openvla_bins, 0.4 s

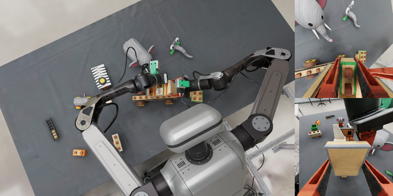R 125 -46 1103, -83 10 55, 0 -98 18, 63. L 72 -98 1133, 39 -17 90, 91 -7 -41, 31. Camera 1281, 0 -21 -98

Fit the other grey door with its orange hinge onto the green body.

131 129 127 128 129 129 130 128 128 128 128 128 128 49
